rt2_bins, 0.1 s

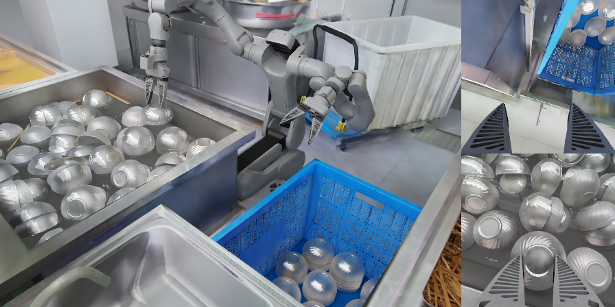R 539 -276 817, 28 7 -96, 27 -96 0, 60. L 344 328 816, 93 -2 -38, -10 95 -29, 119. Camera 1341 890 1484, -61 -55 -56, -67 74 0

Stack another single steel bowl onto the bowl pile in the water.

0 128 119 129 129 127 125 158 128 128 128 128 128 128 2
